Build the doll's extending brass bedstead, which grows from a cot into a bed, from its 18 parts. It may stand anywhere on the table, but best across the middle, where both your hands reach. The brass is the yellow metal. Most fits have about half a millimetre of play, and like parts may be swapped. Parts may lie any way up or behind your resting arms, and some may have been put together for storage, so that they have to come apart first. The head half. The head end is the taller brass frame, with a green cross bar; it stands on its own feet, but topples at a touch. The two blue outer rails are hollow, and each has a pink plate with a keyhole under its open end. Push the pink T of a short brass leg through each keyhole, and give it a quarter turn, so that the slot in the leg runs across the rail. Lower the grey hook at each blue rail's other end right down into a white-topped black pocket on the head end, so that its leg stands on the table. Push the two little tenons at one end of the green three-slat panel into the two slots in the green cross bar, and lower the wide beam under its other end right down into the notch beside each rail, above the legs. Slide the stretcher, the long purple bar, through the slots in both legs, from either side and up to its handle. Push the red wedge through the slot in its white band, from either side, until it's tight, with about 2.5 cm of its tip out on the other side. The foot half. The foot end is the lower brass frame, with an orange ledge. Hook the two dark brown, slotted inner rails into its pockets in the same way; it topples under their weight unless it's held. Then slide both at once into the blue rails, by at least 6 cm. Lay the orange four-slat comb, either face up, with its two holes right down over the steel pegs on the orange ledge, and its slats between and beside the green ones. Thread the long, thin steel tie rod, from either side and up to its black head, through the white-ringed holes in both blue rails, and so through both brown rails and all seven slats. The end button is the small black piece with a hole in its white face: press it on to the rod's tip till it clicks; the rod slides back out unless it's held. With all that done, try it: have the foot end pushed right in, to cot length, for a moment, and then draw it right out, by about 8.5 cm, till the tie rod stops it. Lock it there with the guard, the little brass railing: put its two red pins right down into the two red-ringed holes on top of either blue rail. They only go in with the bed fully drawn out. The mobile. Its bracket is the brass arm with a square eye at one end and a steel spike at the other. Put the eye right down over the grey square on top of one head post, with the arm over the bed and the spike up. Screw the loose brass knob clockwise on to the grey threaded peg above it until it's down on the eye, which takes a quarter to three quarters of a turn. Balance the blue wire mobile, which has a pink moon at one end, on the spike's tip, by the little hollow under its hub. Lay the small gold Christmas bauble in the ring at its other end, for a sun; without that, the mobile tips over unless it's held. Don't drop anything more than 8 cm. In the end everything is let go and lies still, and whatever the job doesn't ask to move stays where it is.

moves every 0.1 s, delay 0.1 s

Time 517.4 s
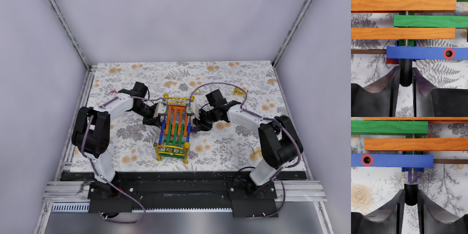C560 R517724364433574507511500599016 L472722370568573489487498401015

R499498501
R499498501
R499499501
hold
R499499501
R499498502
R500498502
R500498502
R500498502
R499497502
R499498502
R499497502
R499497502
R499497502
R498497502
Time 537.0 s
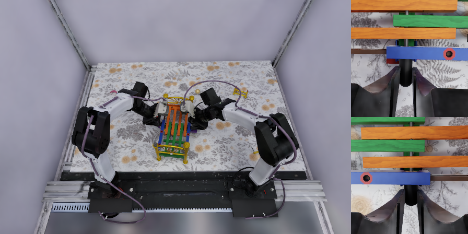C560 R513723365434575507512501599016 L472723370567574490487498401015

R491498501502499503490 L505500500
R491498501502498503490 L505500500
R491498501502498503490 L505500500
R491498501502498503490 L505500500
R491498501502498503490 L505500500
R491498501502498503490 L505500500
R491498501502498503490 L505500500
R491498501502498503490 L505500500
R491498501502498503490 L505500500
R491498501502498503490 L505500500
R491498501502498503490 L505500500
R491498501502498503490 L505500500
R491498501502498503490 L505500500
R492498501502498503490 L504500500
R492498501502498503490 L504500500
R494498500502498503490 L503500500
R497498500502499503490 L502500500
R498498500501499503490
R499498500501499503490 L501500500
R499498500501498503516
R499498500501499503516
R499498500501499503515
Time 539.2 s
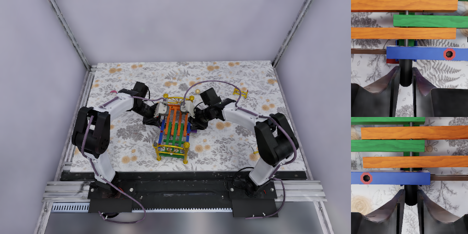C560 R511722366432573508511499599029 L473723370567574490487498401015

R504502496
R504502496
R504502496
R504502496
R503502495
R502502495
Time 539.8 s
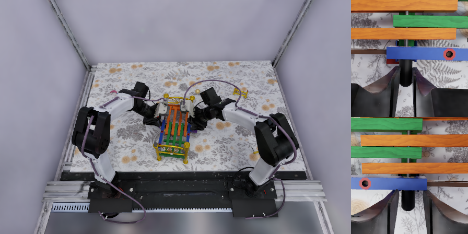C560 R511722366432573508511499599030 L473723370567574490487498401015

R503502495
R503501496
R503501496
R503502496
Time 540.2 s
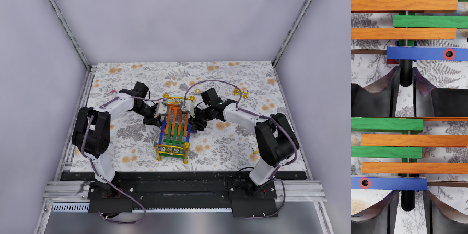C560 R511722366431572508510499599030 L473723370567573490486498401015

R503502496
R503502497
R502502497
R502502497
R502502497
